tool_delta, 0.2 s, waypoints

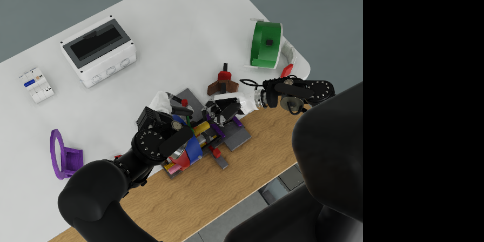R 68 1078 497, -78 -34 -53, -62 28 73, 3, tips -108 122 149, -121 154 165, -106 114 121, -122 112 104, -143 110 95. L 12 971 498, 75 44 50, -65 33 68, 15, tips 48 119 186, 51 170 197, 52 125 145, 71 130 131, 93 133 126. Camera 1173, 0 91 42, 100 0 0

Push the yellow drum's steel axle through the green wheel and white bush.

R504499496501501500498t500500500i500500500 L498499501501500500485t500499500i500500500
